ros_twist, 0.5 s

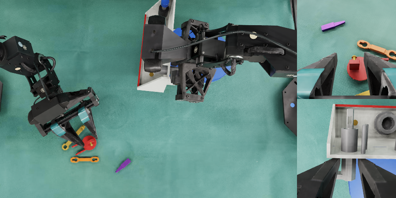R 43 -57 193, 8 31 -95, 100 -8 6, 18. L -97 140 53, -71 -51 -48, -50 85 -16, 34. Camera -143 22 801, 20 -4 -98, 2 -100 4

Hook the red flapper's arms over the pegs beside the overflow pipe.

right_twist: {linear: {x: 0.000, y: 0.000, z: 0.000}, angular: {x: 0.00, y: 0.00, z: 0.00}}
right_gripper: {position: 0.000}
left_twist: {linear: {x: -0.001, y: -0.001, z: -0.029}, angular: {x: -0.02, y: 0.00, z: 0.00}}
left_gripper: {position: 0.032}
